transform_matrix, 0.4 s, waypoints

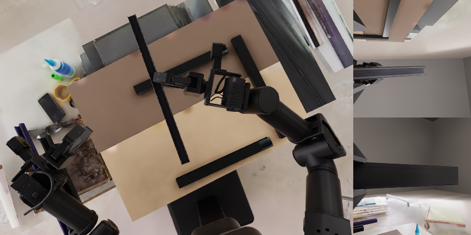R 544 -10 293, 51 86 0, 0 0 -100, 37. L 486 242 282, 50 -85 -15, 0 -17 99, 73. Camera 396 -24 919, 5 1 -100, -35 -94 -3
right matrix: 0.862 0.000 0.506 0.544 -0.506 0.000 0.862 -0.010 0.000 -1.000 0.000 0.293; gripper: 0.037
left matrix: 0.866 0.002 0.500 0.486 0.493 -0.170 -0.853 0.242 0.083 0.986 -0.148 0.282; gripper: 0.073

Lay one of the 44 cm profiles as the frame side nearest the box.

right matrix: 0.921 -0.060 0.385 0.506 -0.381 -0.339 0.860 0.092 0.078 -0.939 -0.335 0.230; gripper: 0.000
left matrix: 0.864 0.000 0.503 0.487 0.496 -0.172 -0.851 0.243 0.086 0.985 -0.148 0.283; gripper: 0.074
